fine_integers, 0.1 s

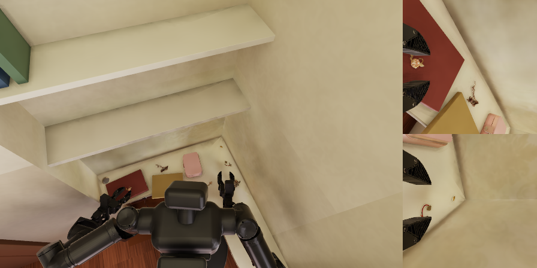R 331 -206 135, 91 -3 -40, -3 -100 0, 48. L 233 411 76, 79 -36 -50, -42 -91 -1, 39. Camera -134 -50 1417, 51 0 -86, 1 -100 1
33107,-20568,13518,26160,-413,17065,4849,23286,41111,7585,24913,-5547,14409,3877

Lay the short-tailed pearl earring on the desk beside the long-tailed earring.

33123,-20560,13547,26156,-424,17057,4878,23603,41086,7264,24892,-5540,14422,3860
